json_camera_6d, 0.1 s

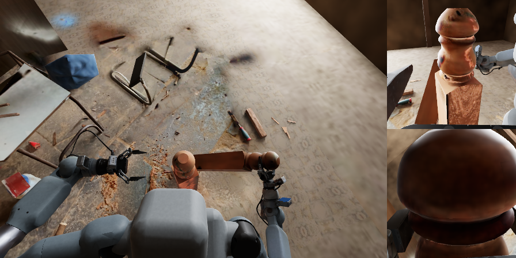R 354 136 982, -15 -99 7, 73 -6 69, 85. L -195 146 804, 100 -5 5, 6 89 -46, 101. Camera 1462, 1 -47 -88
{"right": {"position": [0.354, 0.136, 0.982], "rotation": [0.672, -0.155, -0.724, 0.725, -0.060, 0.686], "gripper": 0.085}, "left": {"position": [-0.195, 0.146, 0.804], "rotation": [0.023, -0.459, -0.888, 0.063, 0.887, -0.457], "gripper": 0.101}}

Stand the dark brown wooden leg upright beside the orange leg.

{"right": {"position": [0.344, 0.120, 0.961], "rotation": [0.658, -0.139, -0.740, 0.730, -0.125, 0.672], "gripper": 0.046}, "left": {"position": [-0.195, 0.146, 0.804], "rotation": [0.024, -0.460, -0.888, 0.064, 0.887, -0.457], "gripper": 0.101}}
